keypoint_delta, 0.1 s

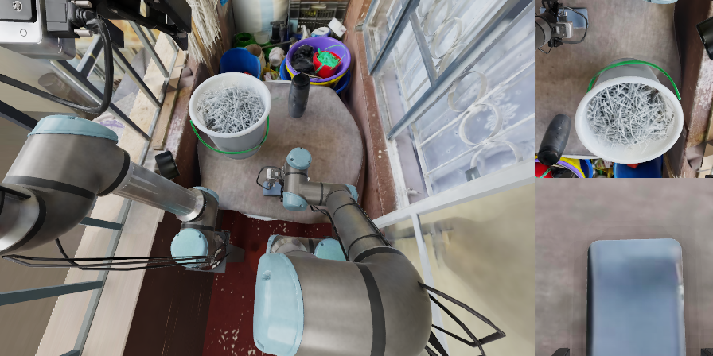R 43 882 306, -14 99 1, 7 0 100, 88. L -168 192 292, 1 88 47, -100 -2 6, 88. Camera 907, -3 93 38, 100 3 0

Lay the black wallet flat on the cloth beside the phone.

R500477501500501500500500500
